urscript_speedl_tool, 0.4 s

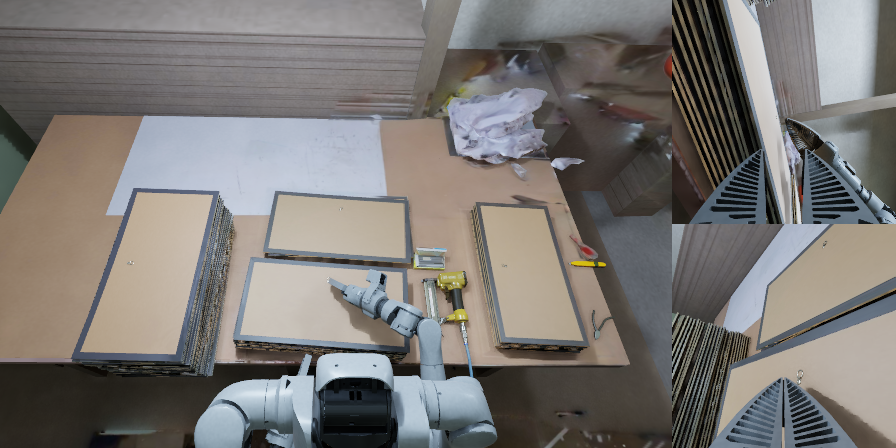R 19 1235 533, -63 53 56, 65 76 1, 0. L -59 1236 265, 27 6 96, 18 -98 1, 45. Camera 1379, 2 85 53, 100 -3 0

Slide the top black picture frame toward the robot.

speedl(in_tool([-0.016, 0.032, 0.023, 0.00, 0.00, 0.00]), a=5) # right
rq_move(255) # right
speedl(in_tool([-0.019, -0.084, -0.011, -0.11, 0.02, -0.36]), a=5) # left
rq_move(158) # left
